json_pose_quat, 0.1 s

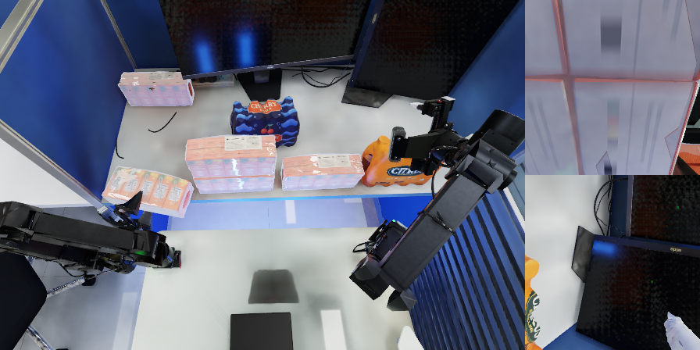R 211 -324 319, 85 15 -50, 50 8 86, 87. L 162 376 37, 95 -31 -4, 4 -1 100, 84. Camera -181 38 828, 47 -2 -88, -3 -100 1
{"right": {"position": [0.211, -0.324, 0.319], "rotation": [0.320, 0.560, 0.663, 0.381], "gripper": 0.087}, "left": {"position": [0.162, 0.376, 0.037], "rotation": [0.563, 0.582, 0.424, 0.405], "gripper": 0.084}}

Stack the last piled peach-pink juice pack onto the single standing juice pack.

{"right": {"position": [0.211, -0.324, 0.320], "gripper": 0.088}, "left": {"position": [0.162, 0.375, 0.038], "rotation": [0.564, 0.582, 0.421, 0.408], "gripper": 0.050}}
